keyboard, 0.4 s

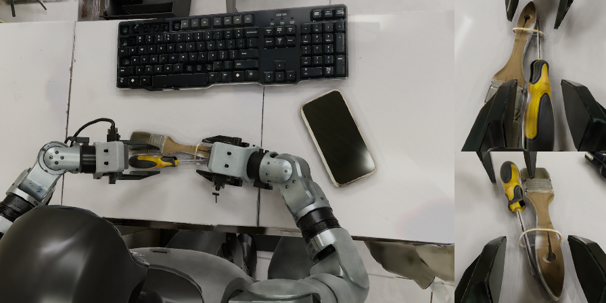R -237 829 54, -92 34 18, 20 4 98, 50. L -331 814 46, 79 62 0, 1 -2 -100, 37. Camera 848, -23 97 7, 97 23 0

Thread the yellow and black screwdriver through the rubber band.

R> d10 r17 s1 L> a10 r16
